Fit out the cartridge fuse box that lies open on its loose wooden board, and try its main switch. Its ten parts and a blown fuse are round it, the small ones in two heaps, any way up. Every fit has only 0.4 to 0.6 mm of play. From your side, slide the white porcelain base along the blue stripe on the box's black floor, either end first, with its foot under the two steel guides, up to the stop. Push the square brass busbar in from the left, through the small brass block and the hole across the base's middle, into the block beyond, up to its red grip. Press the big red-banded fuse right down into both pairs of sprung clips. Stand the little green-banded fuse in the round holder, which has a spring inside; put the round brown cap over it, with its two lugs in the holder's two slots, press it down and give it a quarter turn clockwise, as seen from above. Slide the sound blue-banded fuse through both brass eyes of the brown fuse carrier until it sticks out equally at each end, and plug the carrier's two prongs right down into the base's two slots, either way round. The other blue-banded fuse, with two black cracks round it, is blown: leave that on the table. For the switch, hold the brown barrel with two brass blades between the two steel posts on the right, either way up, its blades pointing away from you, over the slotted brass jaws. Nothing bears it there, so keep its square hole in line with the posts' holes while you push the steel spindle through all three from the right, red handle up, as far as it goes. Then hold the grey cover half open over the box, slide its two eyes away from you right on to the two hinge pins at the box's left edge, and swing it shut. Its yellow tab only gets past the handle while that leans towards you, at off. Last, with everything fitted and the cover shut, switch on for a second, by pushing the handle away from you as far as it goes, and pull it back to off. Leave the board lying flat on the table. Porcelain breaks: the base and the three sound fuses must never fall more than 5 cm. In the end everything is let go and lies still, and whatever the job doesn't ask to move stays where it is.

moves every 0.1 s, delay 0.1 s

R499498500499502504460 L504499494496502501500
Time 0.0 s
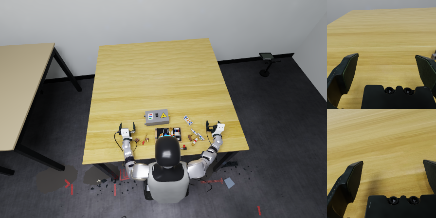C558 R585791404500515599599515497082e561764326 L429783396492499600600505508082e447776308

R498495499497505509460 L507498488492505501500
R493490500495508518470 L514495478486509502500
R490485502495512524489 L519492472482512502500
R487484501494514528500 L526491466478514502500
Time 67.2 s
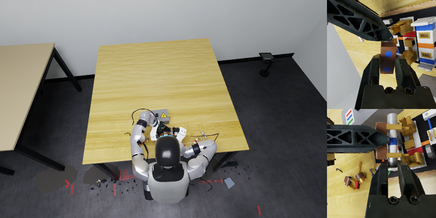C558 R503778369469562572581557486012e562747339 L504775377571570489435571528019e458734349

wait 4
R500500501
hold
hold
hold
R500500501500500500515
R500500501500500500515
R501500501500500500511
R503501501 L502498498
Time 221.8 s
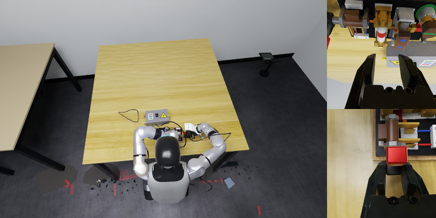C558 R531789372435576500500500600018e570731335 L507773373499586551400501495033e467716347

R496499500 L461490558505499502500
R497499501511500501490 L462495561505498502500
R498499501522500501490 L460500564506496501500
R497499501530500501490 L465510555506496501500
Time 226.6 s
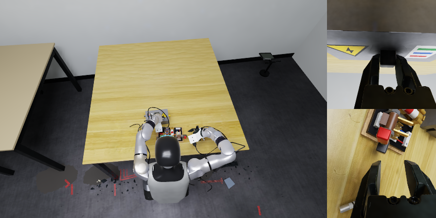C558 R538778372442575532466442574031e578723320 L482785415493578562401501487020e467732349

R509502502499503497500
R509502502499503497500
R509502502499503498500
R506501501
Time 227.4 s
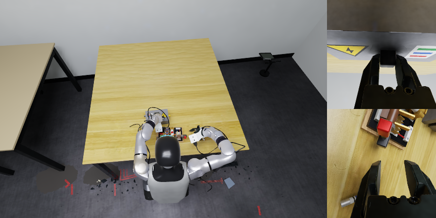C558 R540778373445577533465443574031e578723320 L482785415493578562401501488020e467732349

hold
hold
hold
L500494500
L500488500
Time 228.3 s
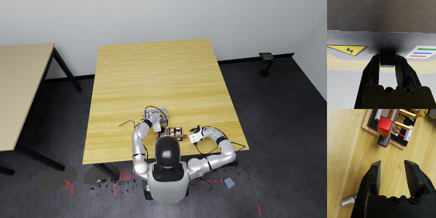C558 R541778373445577533466443575031e578723320 L479779412496578562401506487020e460726348

L522461450502505476490
L530462442501507474490
L530463438502508472490
L531464436502509471490
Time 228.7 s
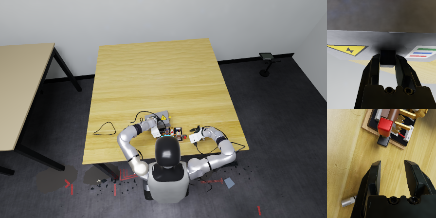C558 R541778373445577533466443575031e578723320 L482768396518576563406531489020e442718340

L529475441503508473490
L527486447502508475490
L519499466502505481490
L514504481504504487490
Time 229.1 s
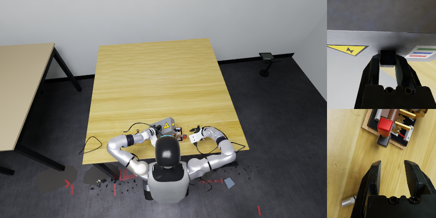C558 R541778373445577533466443575031e578723320 L488762377542566562419558493020e431718330

L509502494504503493490
L506499497503502497490
L505495499502502498490
L504496499502502498490
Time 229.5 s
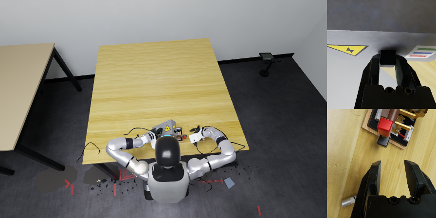C558 R541778373445577533466443575031e578723320 L489764375548562563423564496020e429720329

L504496499
L504496499
L503496499
L503497499
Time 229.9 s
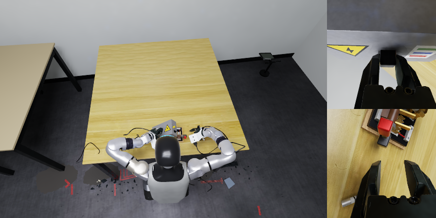C558 R541778373445577533466443575031e578723320 L490764375549561563424564497020e429720329

L502498499
hold
hold
hold
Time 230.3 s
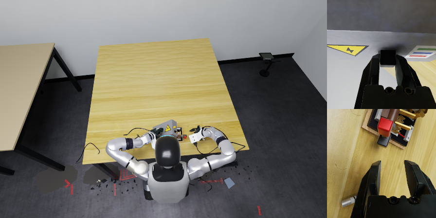C558 R541778373445577533466443575031e578723320 L490763374550560563424565498020e429721329

hold
Le496514499
Le492529497
L501495502e492535496
L502489506504500500490
L500490505504500501490
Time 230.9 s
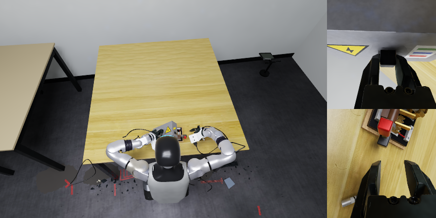C558 R541778373445577533466443575031e578723320 L491765373551561561425566497020e427729328

L497497503
L495505500
L497504500
L498501500
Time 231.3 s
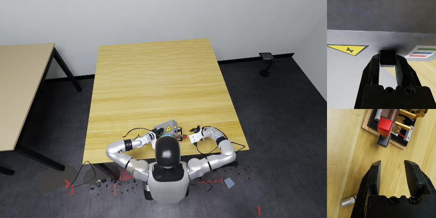C558 R541778373445577533466443575031e578723320 L491763374550560563424565499020e427730328

hold
hold
hold
hold
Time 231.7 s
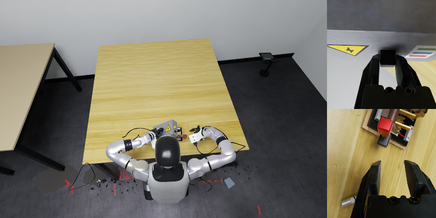C558 R541778373445577533466443575031e578723320 L491763374550560563424565498020e427730328

L502505500
L503508501
L504511502
L503512502
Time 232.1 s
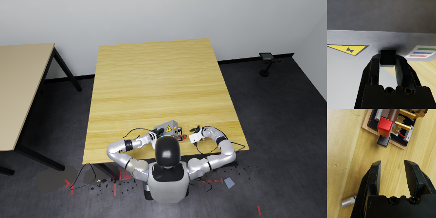C558 R541778373445577533466443575031e578723320 L492764374550560562424565499020e427732329

L502509502
L500506503
L499504503
L500504502
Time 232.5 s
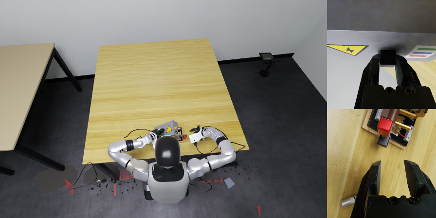C558 R541778373445577533466443575031e578723320 L492767375549560563424565498020e428733330

L500503503
L500502503
L500500503
L501499502
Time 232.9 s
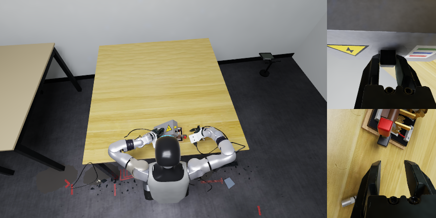C558 R541778373445577533466443575031e578723320 L492768376549560563424565498020e428734330

L500499502
L498500502
L499501502
L499501503
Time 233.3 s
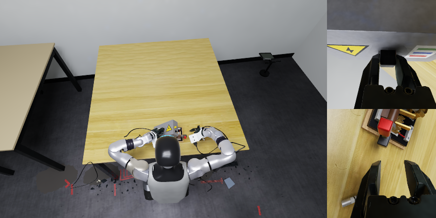C558 R541778373445577533466443575031e578723320 L492768377550560562424565499020e429733330

L500500503
L501499503
L499498504
L498497504
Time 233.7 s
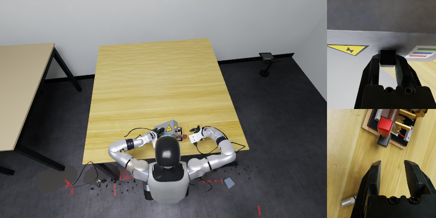C558 R541778373445577533466443575031e578723320 L492768377550561562423564499020e429733331

L497498504
L496499505
L497500505
L499501505
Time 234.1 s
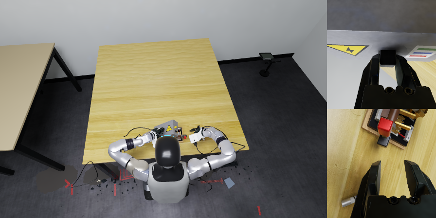C558 R541778373445577533466443575031e578723320 L492768377551561561424564499020e429733331

L499500506
L500500505
L500500505
L500500504
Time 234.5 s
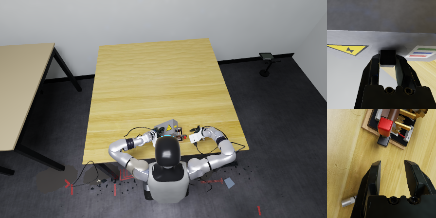C558 R541778373445577533466443575031e578723320 L492768378550560562424565499020e429733331

L499500503
L499500502
L499500502
L499500502
L499500502
L499500502
L499500502
L499500502
L499500502
L499500502
L499500502
L499500498
L499500494501500499490
L499499495
L499499497
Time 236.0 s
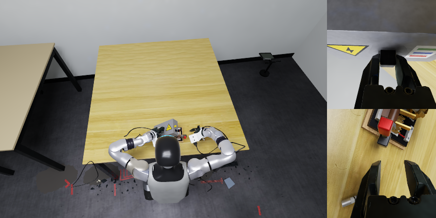C558 R541778373445577533466443575031e578723320 L492768378550559563424565499020e429733331

L499500499
L497501500
L498501500
L500502500
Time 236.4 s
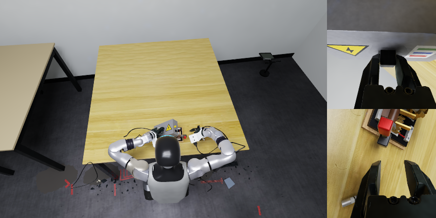C558 R541778373445577533466443575031e578723320 L492767378551559563425566500020e429733330

L501501500
L502499501
L500498501
L499497501
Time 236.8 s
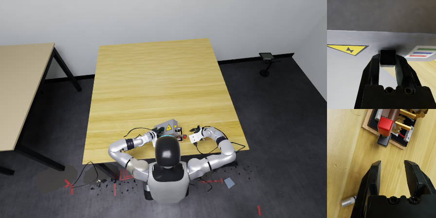C558 R541778373445577533466443575031e578723320 L492768378550559563424565499020e429733331

L498499500
L497500501
L499501501
L500501502
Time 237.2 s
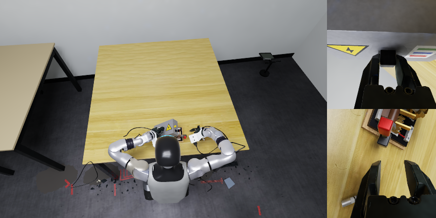C558 R541778373445577533466443575031e578723320 L492767378551559562425566500020e429733330

L500501502
L501501502
hold
hold
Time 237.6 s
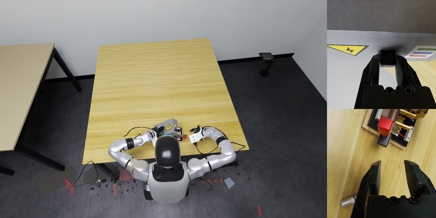C558 R541778373445577533466443575031e578723320 L492767379551559563425566499020e429733331

hold
L501501498
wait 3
L500500502
L500501504
L500500505
L500500505
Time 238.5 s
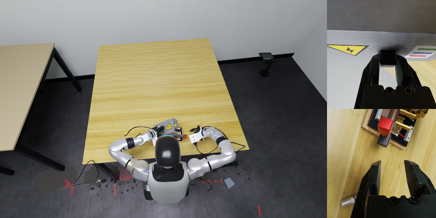C558 R541778373445577533466443575031e578723320 L492768380550559563424565500020e430733332

L502501503500499503490
L504502502500499506490
L509504501500499510490
L511506501501499514490
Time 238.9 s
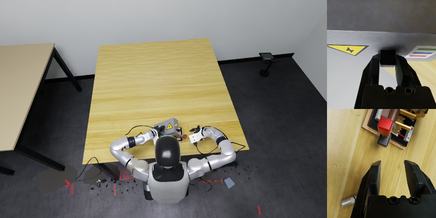C558 R541778373445577533466443575031e578723320 L494768381547562563421561499020e432734334

L511507501501499515490
L509507501501499514490
L509506501501499512490
L504504502501499507490
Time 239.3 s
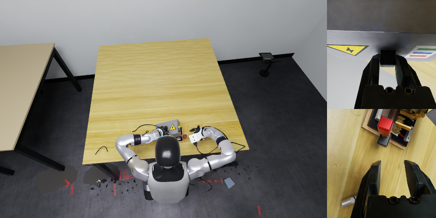C558 R541778373445577533466443575031e578723320 L498770381535569563411546499020e438734340

L503503502501499506490
L504503502500499506490
L505505502500499508490
L505505502501499508490
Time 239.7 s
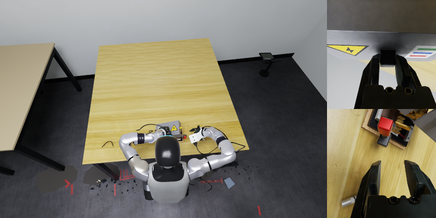C558 R541778373445577533466443575031e578723320 L500772381529572563408538499020e442734343

L504504501501499507490
L502502502501499504490
L500500502
hold
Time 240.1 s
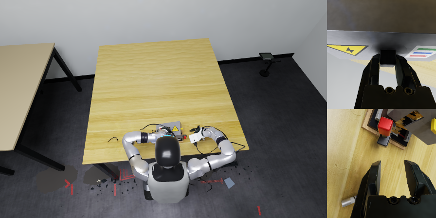C558 R541778373445577533466443575031e578723320 L501773381523574563405530499020e447734345

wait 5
L503504501500500506490
L507508500500500511490
L505507501500500510490
L505507500500500509490
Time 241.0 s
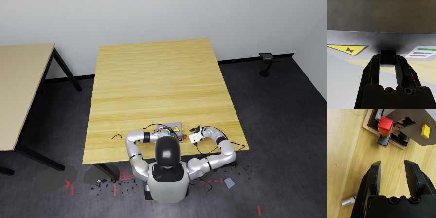C558 R541778373445577533466443575031e578723320 L503775381517576563403522499020e451733347

L504507500500500509490
L504507501501500510490
L504507500501500509490
L504507500500500508490
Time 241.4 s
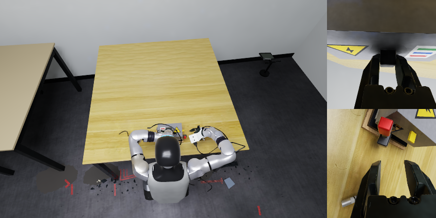C558 R541778373445577533466443575031e578723320 L505777381508577563401511499020e457733348

L502505501500500507490e513493502
L502504501500500506490e512491501
L501504500500500505490
L500503501
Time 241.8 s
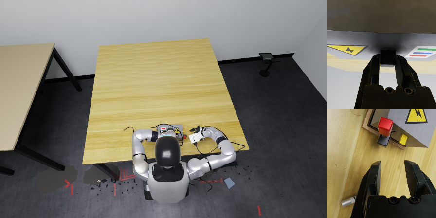C558 R541778373445577533466443575031e578723320 L506779381501578563400503499020e461732349

L500501500
hold
hold
R494493499497502503509 L500501500500500500515
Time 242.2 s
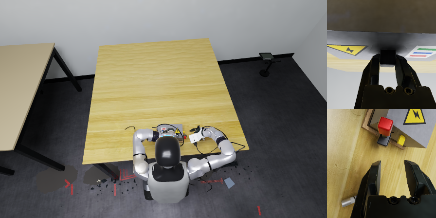C558 R541778373445577533466443575031e578723320 L506779381500577563400501499020e463731349

R488485498495504506509 L500501500500500500515
R483481492489510512505 L500495499500500500511
R482481487485514516500 L501489498
R488488482483516516500 L502483497e501482499
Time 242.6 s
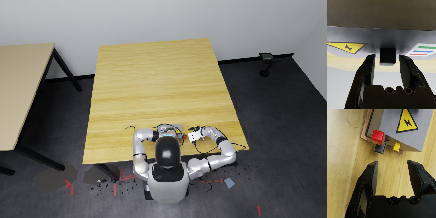C558 R537775371441575531476448582040e578722319 L506778382500576564400502498033e463730349

R494494482483515514500 L502481496e501479499
R496503486487512510500 L491484497
R496511489489509507500 L480491498497501501500
R497509494494505504500 L462495501497502501500
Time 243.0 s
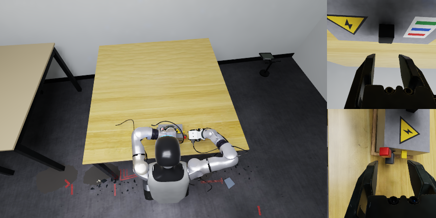C558 R535773365436571528498462592040e579721315 L504771383499576565400502497034e460724348

R499504497497503502500 L449497504
R498501499 L438502505498503501500
R499501499 L434508505498504502500
L434513505498505502500
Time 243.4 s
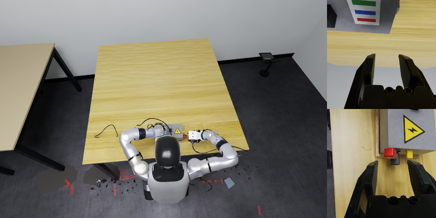C558 R535775364435571528502465594040e579721315 L483769386498576565400502495034e443721342

L434516506498505501500
L441518505498504501500
L447519506498503502500
L463520503498502502500
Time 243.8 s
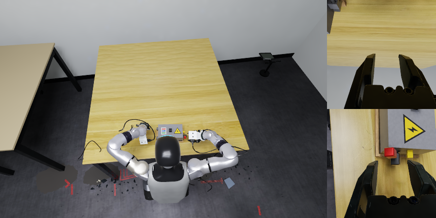C558 R535775364435571528502465594040e579721315 L461772389500576565400503497034e430720331

L474519502498502501500
L488513500
L495507499
L499505497
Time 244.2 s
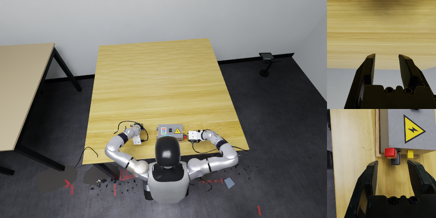C558 R535775364435571528502465594040e579721315 L451776390501576565400502499034e428722328

L499505497
L499505497
L499504497
L500503498
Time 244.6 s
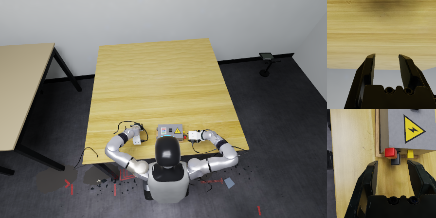C558 R535775364435571528502465594040e579721315 L451777390501577564400502499034e428722328

L500502498
hold
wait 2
R495504501
R491509503
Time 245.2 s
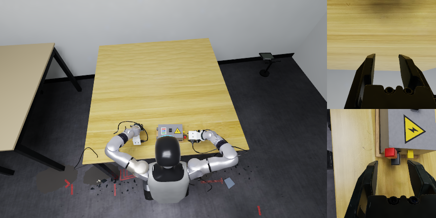C558 R535775364435571528502465594040e579721315 L451777390501577564400502499034e428722328

R490512504
R491513505
R494511505
R495510505
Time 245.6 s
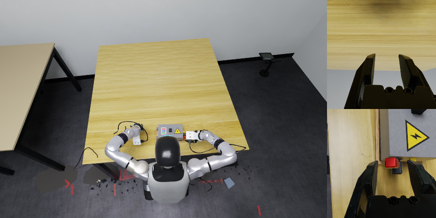C558 R530778365434570527503466594040e578723319 L451778390501577564400502499034e428722328

R499504508
R502499513
R504495513499500498500
R502492512497500499500
